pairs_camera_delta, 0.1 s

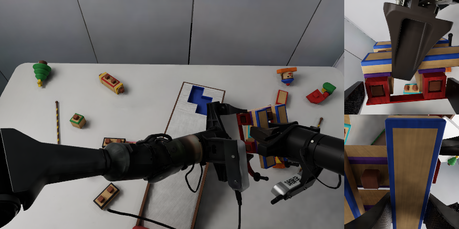R 196 37 550, -51 -21 83, -86 18 -48, 31. L 157 44 555, 84 -17 51, 18 98 4, 93. Camera 665, 0 -58 -81

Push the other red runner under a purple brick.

R: position x=-2 y=+0 z=-1 rotation rx=+0.0 ry=-0.1 rz=+0.0 grip=-13 | L: position x=-15 y=+4 z=-7 rotation rx=+0.0 ry=-0.1 rz=+0.1 grip=+1
